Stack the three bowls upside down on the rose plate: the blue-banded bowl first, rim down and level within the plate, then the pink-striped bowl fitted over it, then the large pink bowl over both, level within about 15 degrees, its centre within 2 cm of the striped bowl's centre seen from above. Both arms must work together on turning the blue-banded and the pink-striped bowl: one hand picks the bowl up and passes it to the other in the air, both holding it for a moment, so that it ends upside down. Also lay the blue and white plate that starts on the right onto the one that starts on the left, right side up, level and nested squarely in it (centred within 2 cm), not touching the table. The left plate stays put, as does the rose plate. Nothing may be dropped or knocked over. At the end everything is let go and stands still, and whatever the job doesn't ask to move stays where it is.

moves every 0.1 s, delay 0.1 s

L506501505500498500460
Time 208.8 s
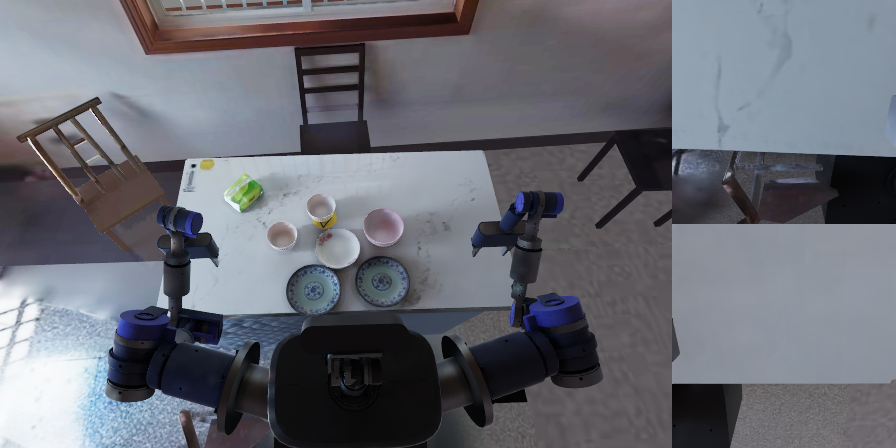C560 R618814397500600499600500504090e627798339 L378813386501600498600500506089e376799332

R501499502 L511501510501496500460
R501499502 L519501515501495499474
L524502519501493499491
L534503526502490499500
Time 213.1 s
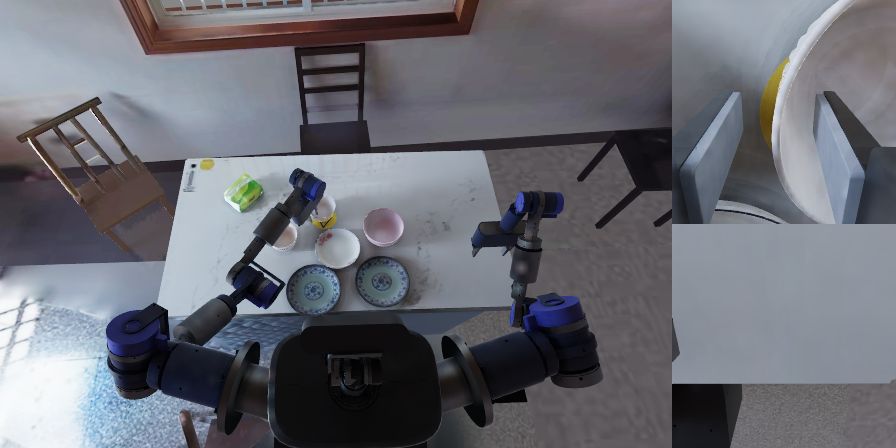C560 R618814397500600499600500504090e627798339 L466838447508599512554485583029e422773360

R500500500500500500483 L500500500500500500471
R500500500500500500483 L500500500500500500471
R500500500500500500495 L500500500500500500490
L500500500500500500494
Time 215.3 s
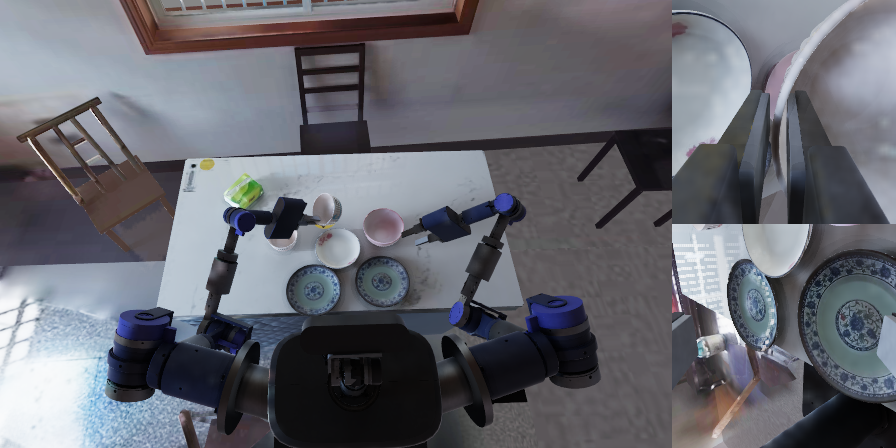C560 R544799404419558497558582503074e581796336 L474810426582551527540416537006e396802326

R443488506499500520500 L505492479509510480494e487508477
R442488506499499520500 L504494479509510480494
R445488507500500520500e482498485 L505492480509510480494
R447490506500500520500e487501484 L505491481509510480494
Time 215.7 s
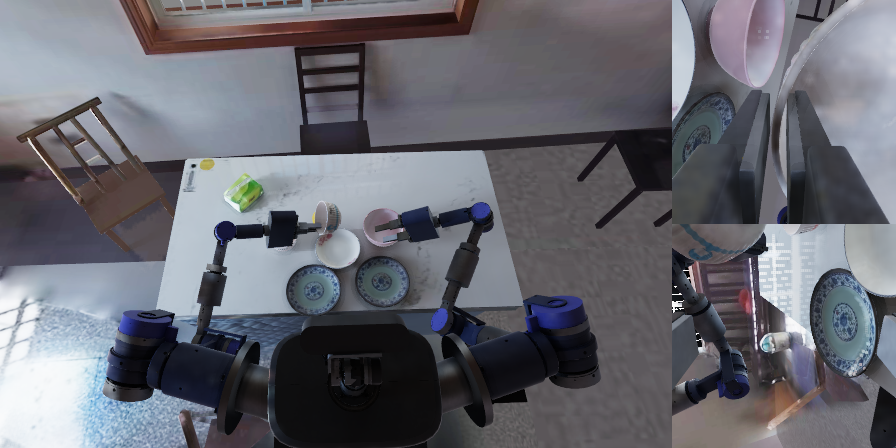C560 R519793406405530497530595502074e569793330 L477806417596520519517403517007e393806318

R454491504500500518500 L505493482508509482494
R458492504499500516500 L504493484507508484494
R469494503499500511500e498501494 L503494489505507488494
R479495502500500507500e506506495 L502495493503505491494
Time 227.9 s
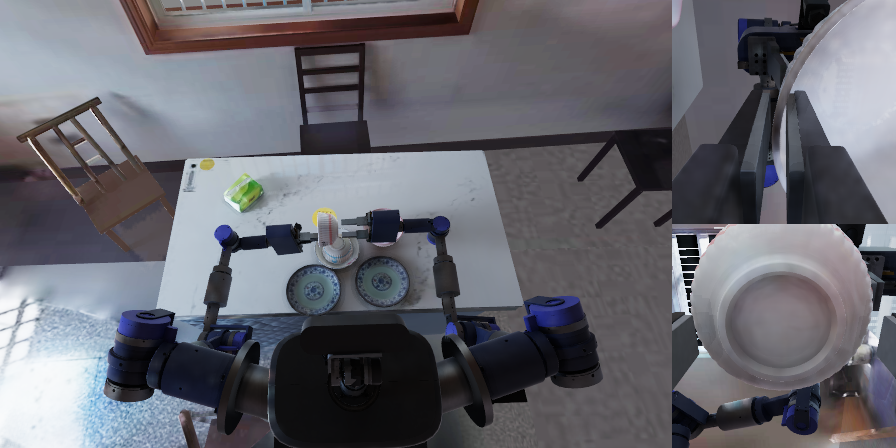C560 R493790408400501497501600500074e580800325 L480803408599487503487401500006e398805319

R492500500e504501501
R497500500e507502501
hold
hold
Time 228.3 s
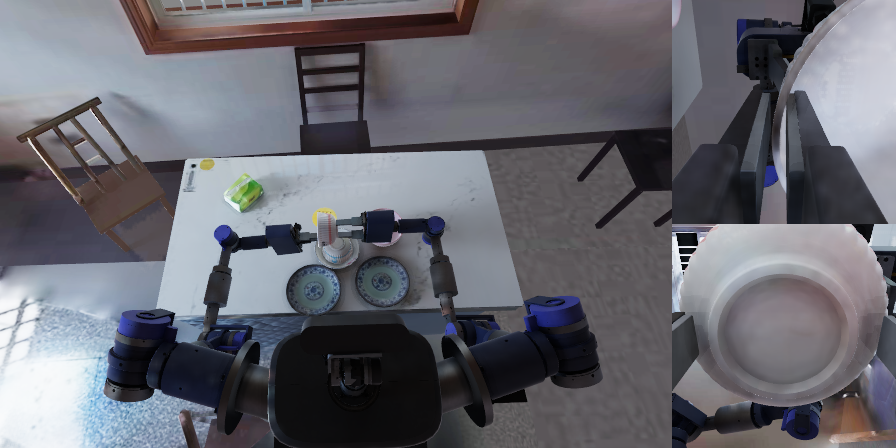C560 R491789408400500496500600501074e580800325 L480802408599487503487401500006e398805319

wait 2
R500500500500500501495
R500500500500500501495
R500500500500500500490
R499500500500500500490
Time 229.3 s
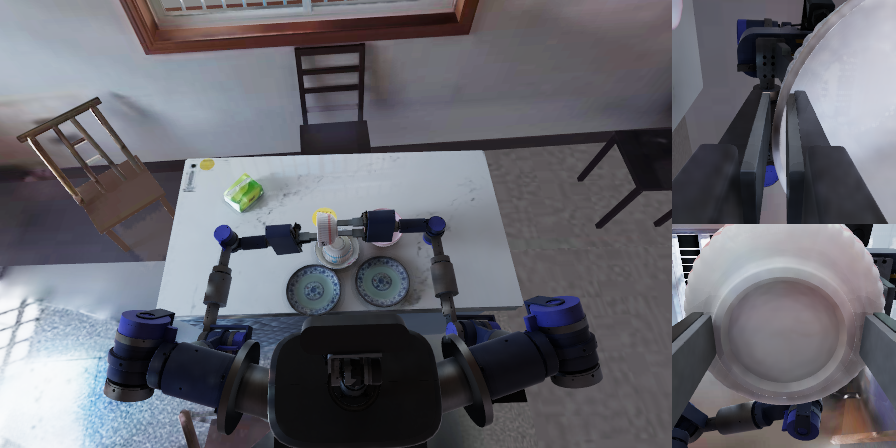C560 R491789408400500497500600500059e581800326 L480803408599487503487401500006e398805319

R500500500500500500495
R499500500500500500495
R499500500500500500505
hold
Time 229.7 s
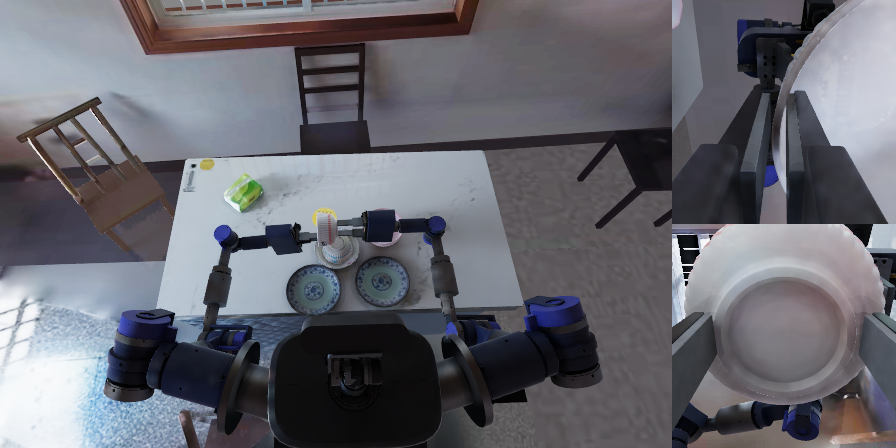C560 R491789408400500497500600500059e581800326 L480803408599487503487401500006e398805319

hold
L500500500500500500524
L500500499500500500524
L500500499500500500510
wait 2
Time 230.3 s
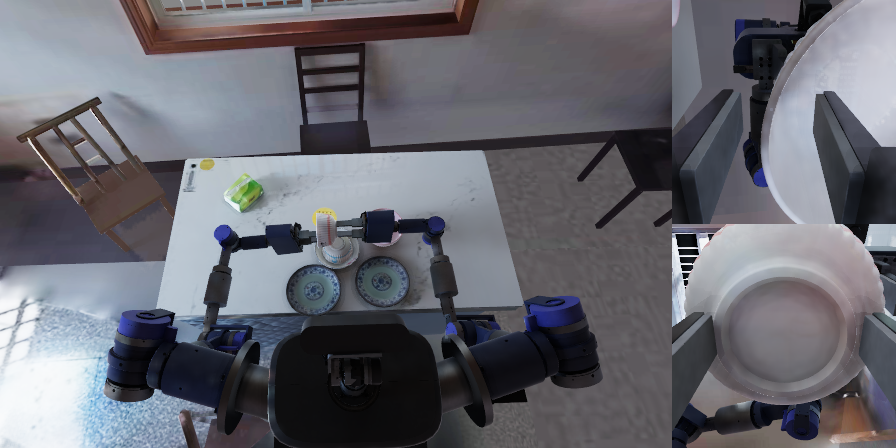C560 R491790408400500496500600500059e581801326 L480802408599487503487401500029e397805319

hold
R506500500 L493501500
R512500500 L488502500
R511503501500500493500 L475497501500500502500
R509506503500500486500 L464492501
R503508505501500480500 L464477503500499505500
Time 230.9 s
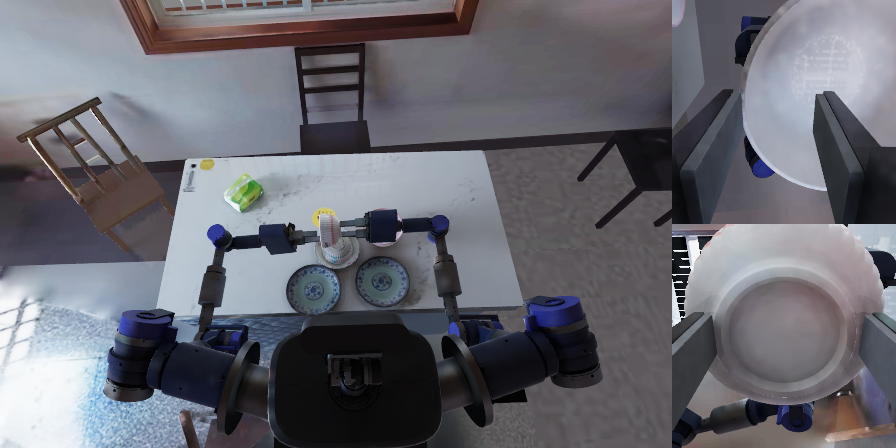C560 R495792409401511497511599499059e584800328 L470800408599488503488401500029e392805320

R499510506501500476500 L468463505500499508500
R498510507502500474500 L475466504501500507500
R497510507501500474500 L481474503501500505500
R497509507501500474500 L487483502501500503500
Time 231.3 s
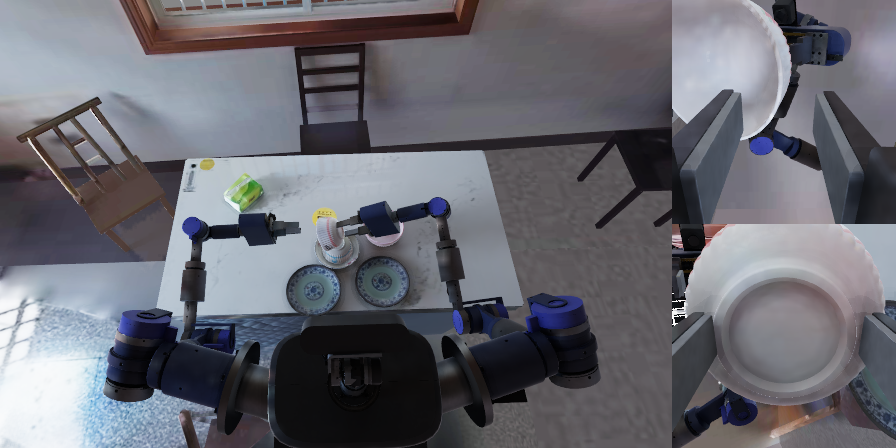C560 R494797411412547497547588501059e586797339 L459786409600497504497400501029e384804321

R497509507502500474500 L492489501
R497509507501499474500 L497495500
R497509507501499474500
R497508508501500474500
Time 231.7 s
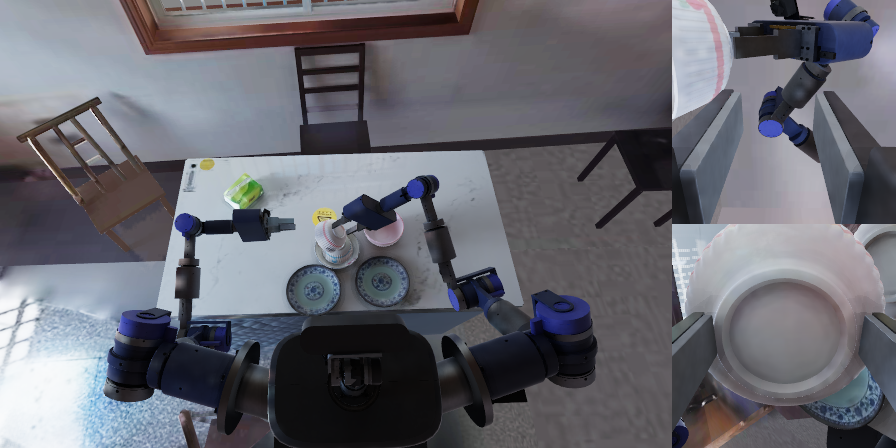C560 R493801414438578499578562503058e581787354 L457784409600499503499400500029e382804322

R496509507501500474500
R496508507501500474500
R496509506501500474500
R496508505501500476500
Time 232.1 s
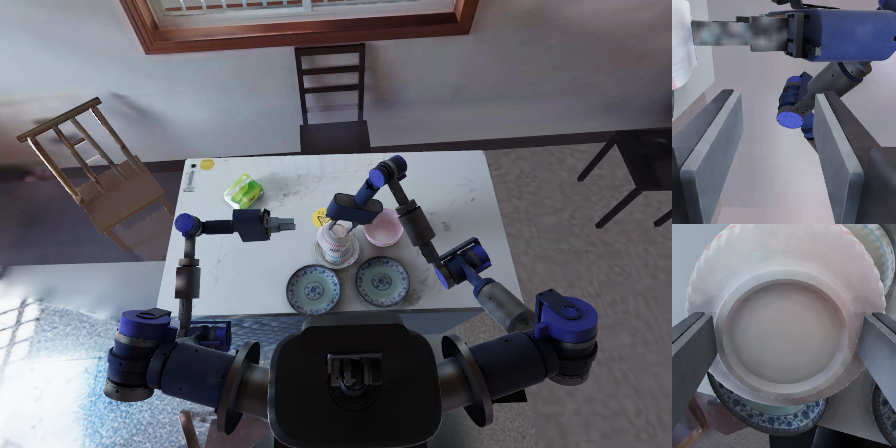C560 R492806417473596500596527503058e569772364 L457784409600499503499400500029e382804322

R497506505500500479500
R497510504500500484500
R497513503501500488500
R499513501500500494500
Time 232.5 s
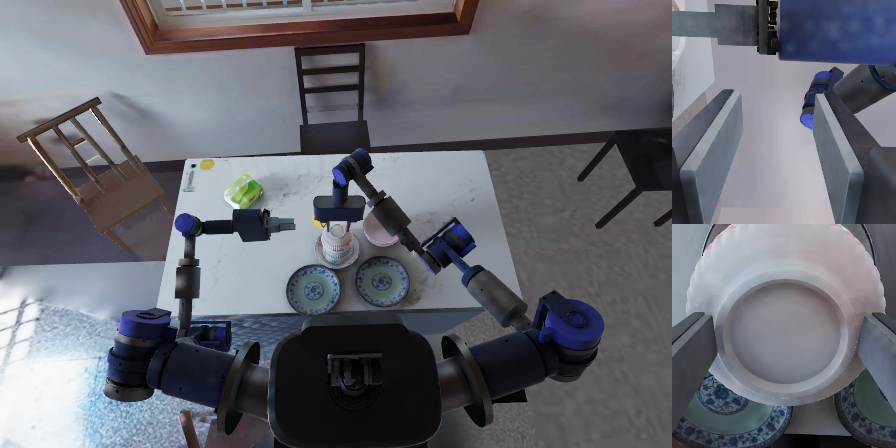C560 R491811418499600501600501503058e559761368 L457784409600499503499400500029e382804322

R500511500
R500505501e496504495
Re496502495
hold
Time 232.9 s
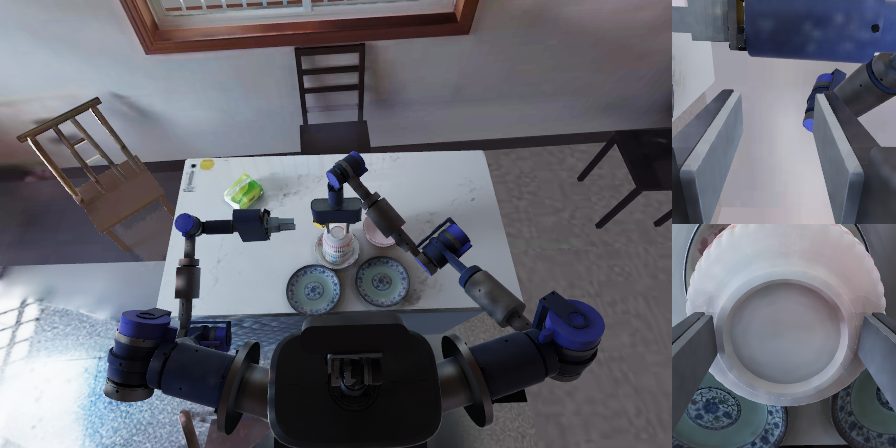C560 R491813418500600501600500503058e556760367 L457784409600499503499400500029e382804322

hold
hold
hold
hold
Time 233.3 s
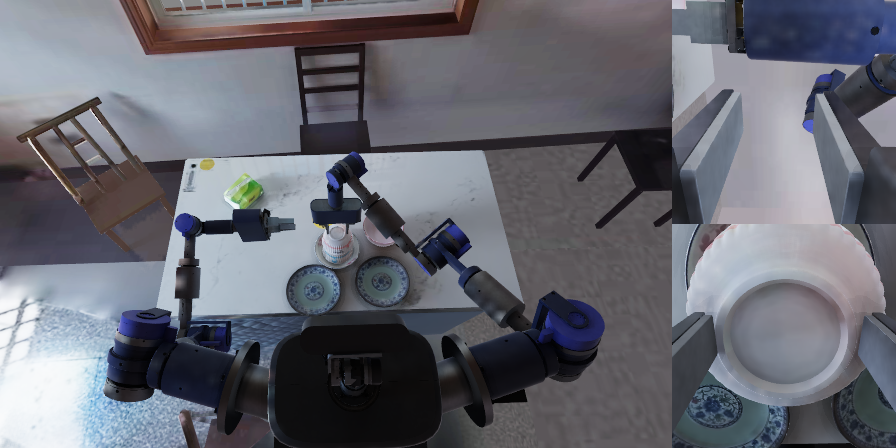C560 R491813418500600501600500503058e556760366 L457784409600499503499400500029e382804322

R500506499
R500512499
R500521499
R499527499
R500523499
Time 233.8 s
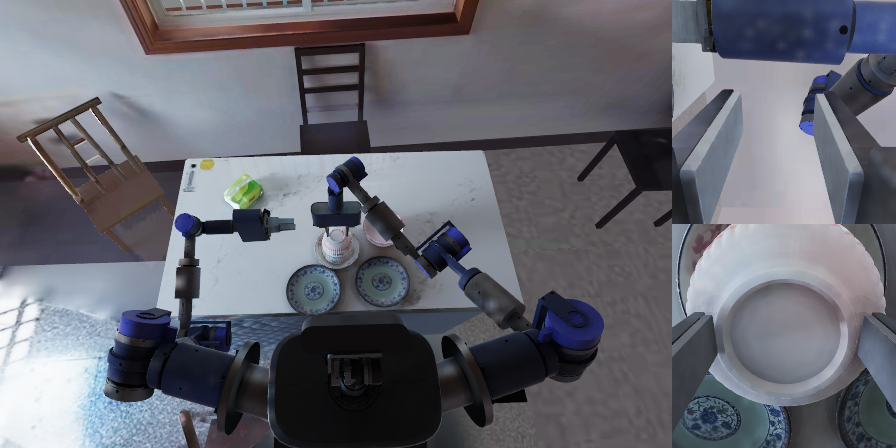C560 R491822418500600501600500503058e556762365 L457784409600499503499400500029e382804322

R500516500
R500511500
R500508500
R500504500
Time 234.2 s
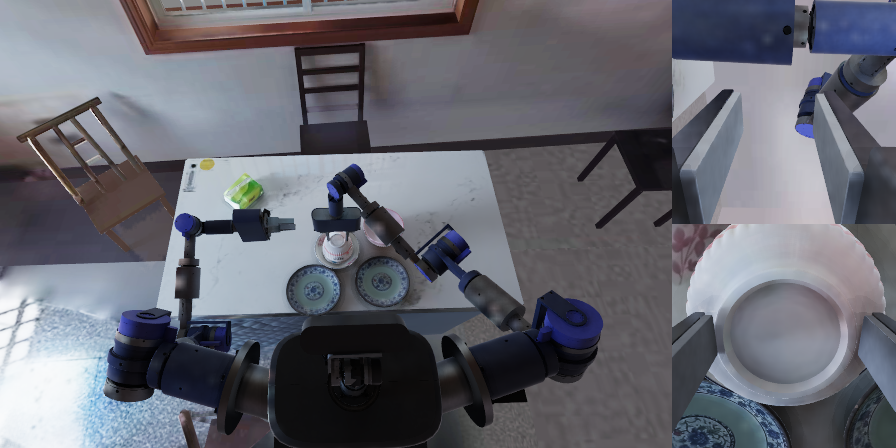C560 R491827418500600501600500503058e557764364 L457784409600499503499400500029e382804322

hold
hold
hold
R500500500500499500515
R500500500500499500515
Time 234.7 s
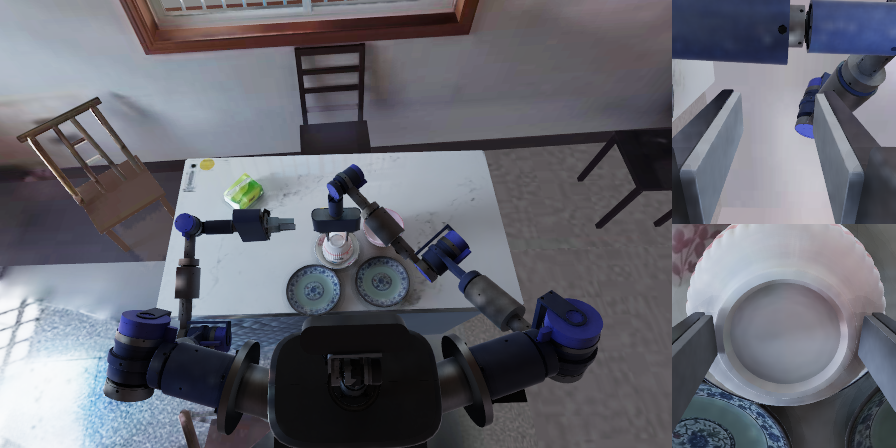C560 R491827418500600501600500503069e557764363 L457784409600499503499400500029e382804322

hold
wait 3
R500495500
R500489500
R505477501
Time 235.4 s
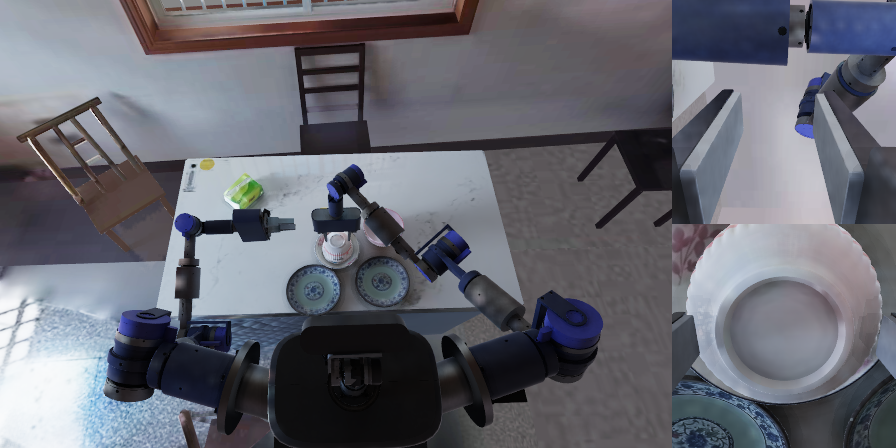C560 R491826418500600501600499504073e558764364 L457784409600499503499400500029e382804322

R510466503
R532476510500501503500
R553490516500501504500
R563500518500501503500
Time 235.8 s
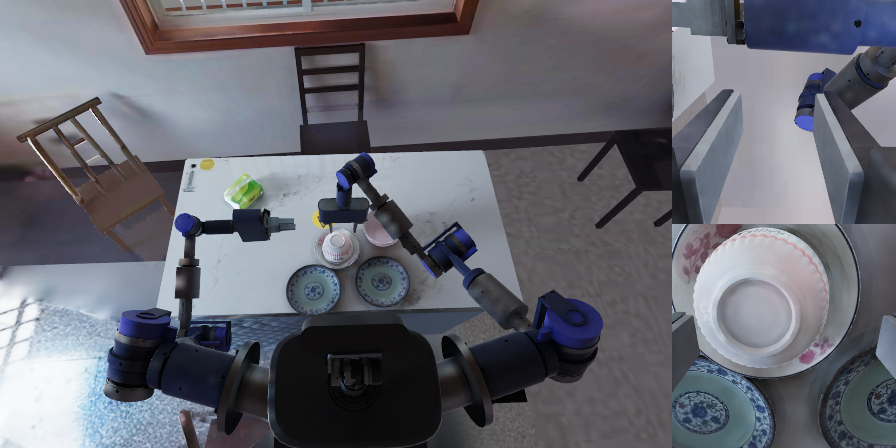C560 R503815422497600501600503503073e566767367 L457784409600499503499400500029e382804322

R562502517500500504500
R563501518499500504500e539519499
R563502517499501504500e536516498
R556501516500501504500
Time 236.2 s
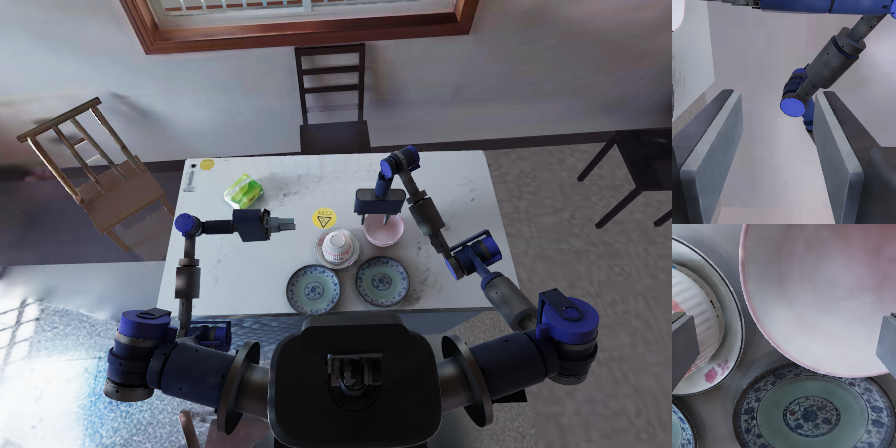C560 R529815430490600500599510504073e584774369 L457784409600499503499400500029e382804322

R552502514500501503500
R541501511499501503500
R532501509
R522501506
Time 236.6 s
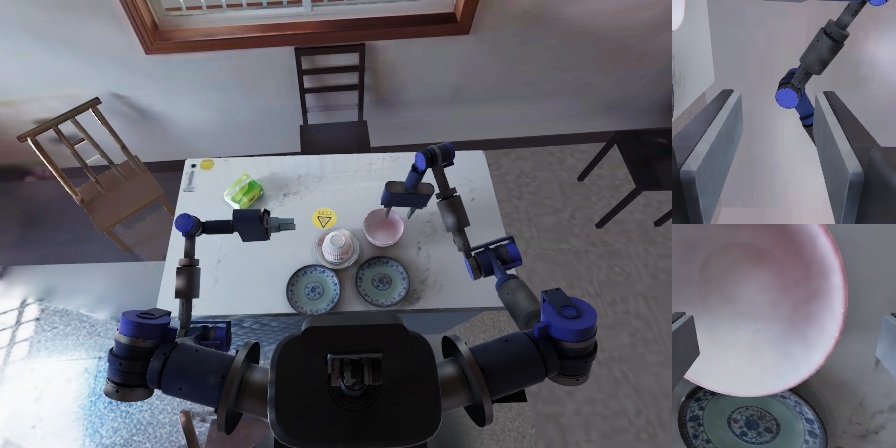C560 R547816436486599500599514503073e596777370 L457784409600499503499400500029e382804322

R514501504500500501500
R506500502
hold
hold
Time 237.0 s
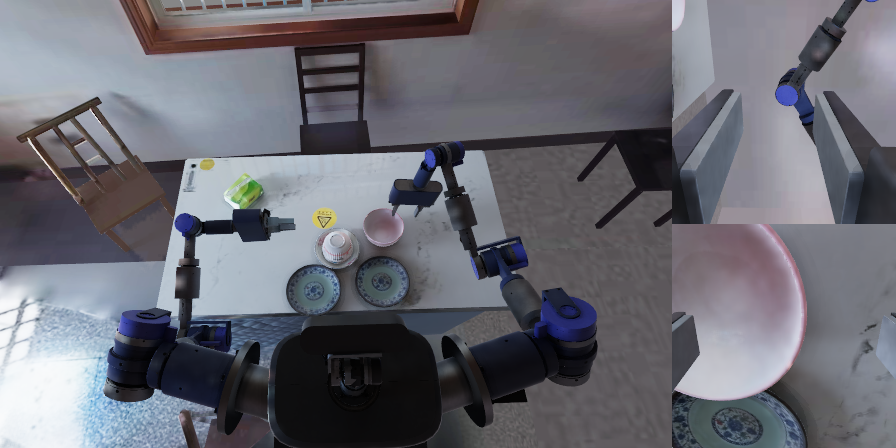C560 R550816437486599499599514503073e599777370 L457784409600499503499400500029e382804322

hold
R502506498500500500460
R502512496500500500460
R503523494500500500474
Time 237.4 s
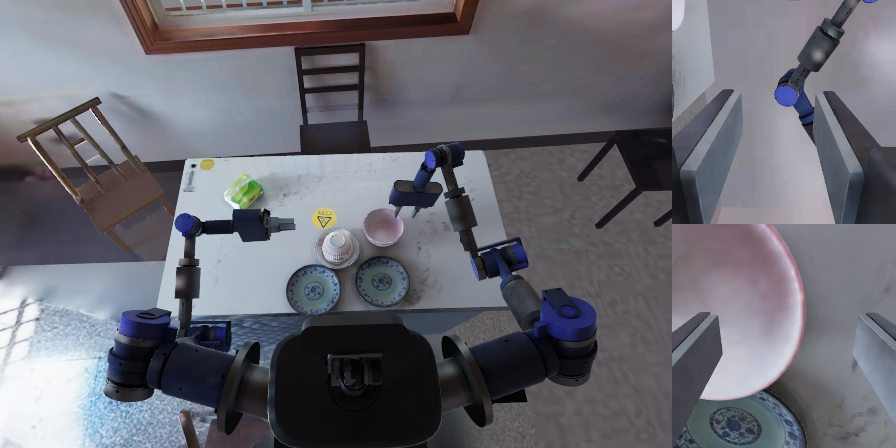C560 R551819436486599499599514503037e600779368 L457784409600499503499400500029e382804322

R504531493500500500491
R501531495
R498529498
R498521499
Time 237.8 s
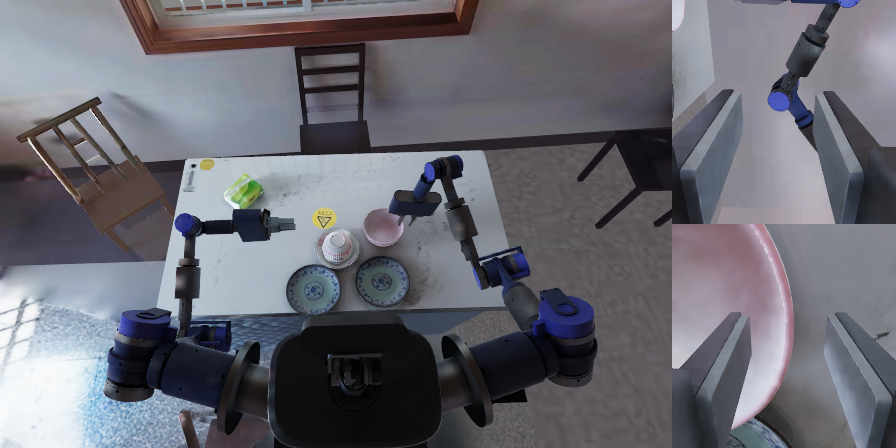C560 R552831435485599500599515503030e601784364 L457784409600499503499400500029e382804322

R498513500
R499506500
hold
hold
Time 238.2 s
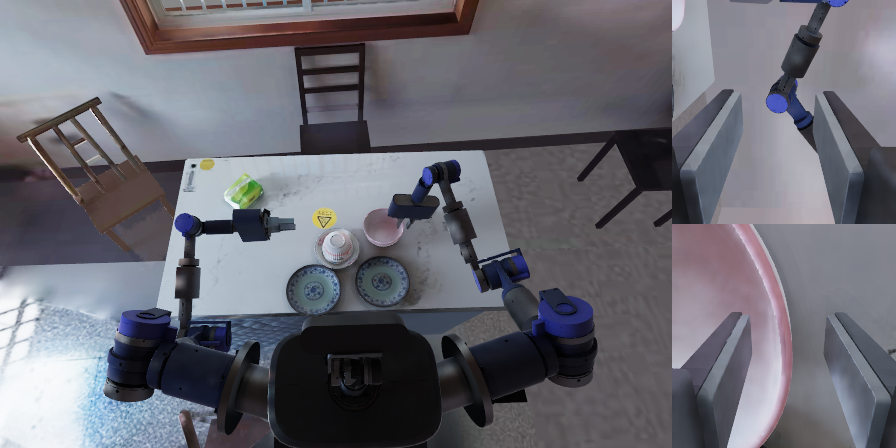C560 R551834435485599500599515503029e601785363 L457784409600499503499400500029e382804322

hold
R500500500500500500471 L499500500500500501540
R500500500500500500471 L500500500500500501540
R500500500500500500490 L500500501500500500535
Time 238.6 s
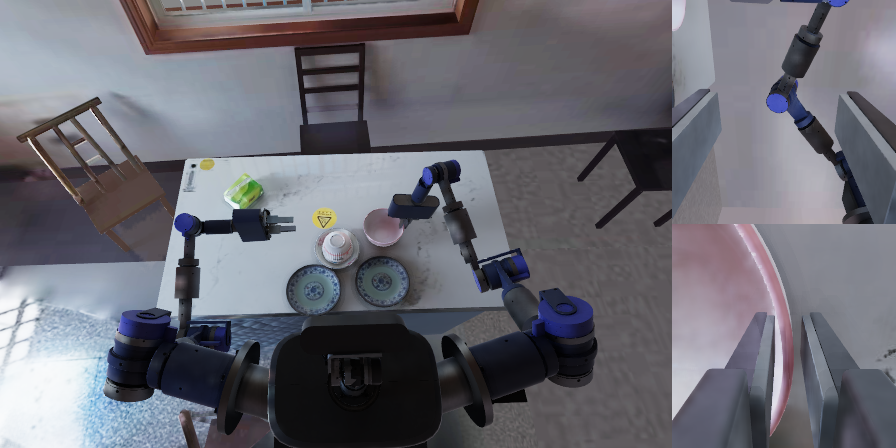C560 R551834435485599500599515503007e601785363 L457784409600499503499400501068e382804322

R500500500500500500494 L500500500500500500514
R500500500500500500494
R500500500500500500494
hold
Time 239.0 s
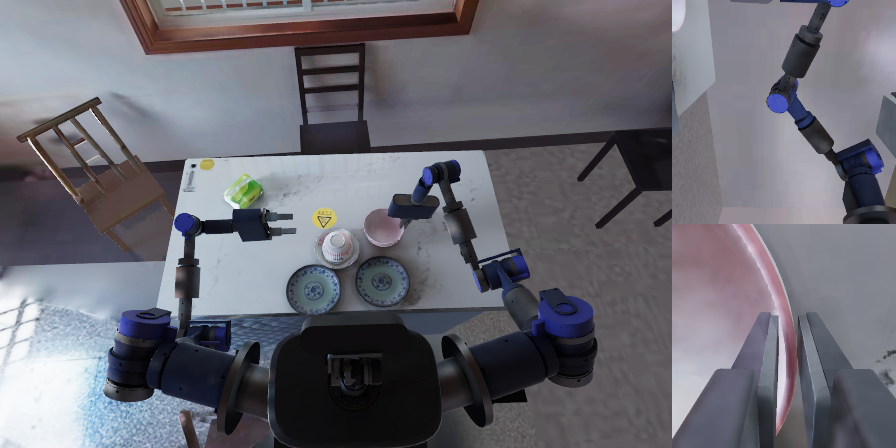C560 R551834435485599500599515503007e601784364 L457784409600499503499400500083e382804322

hold
R500495500
R500489500
R500477500
R500466500
R491460497500500508494
R483458493500500516494
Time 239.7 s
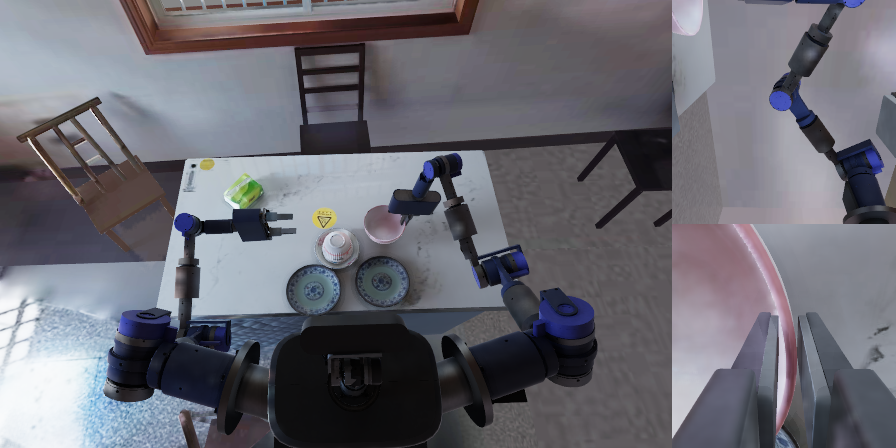C560 R549822433481598499598519504007e601783364 L457784409600499503499400500083e382804322

R478472490500500522494
R475487488500500525494
R474493486500501525494
R474493486500500525494
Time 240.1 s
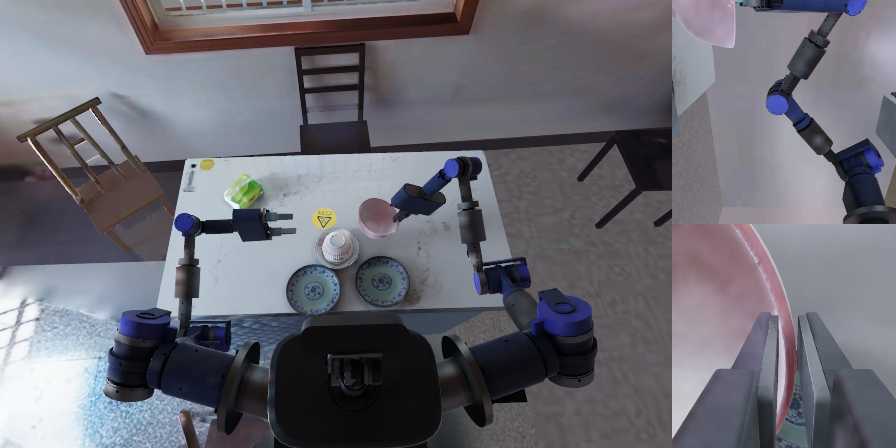C560 R539813428448586498586552502007e601788358 L457784409600499503499400500083e382804322

R474493486500500525494
R474493486499500525494
R474493486499500525494 L503501500
R473492486500501525494e481514469 L507500500
